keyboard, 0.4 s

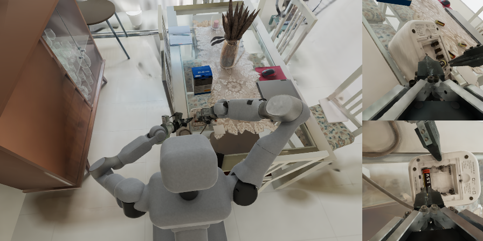R 102 1083 673, -32 89 31, -10 -36 93, 4. L 48 1085 694, 70 38 61, 71 -47 -53, 0. Camera 1143, -2 85 53, 100 3 0

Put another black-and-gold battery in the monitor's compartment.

R> d44 r13 w19 k9 e29 j3 z14
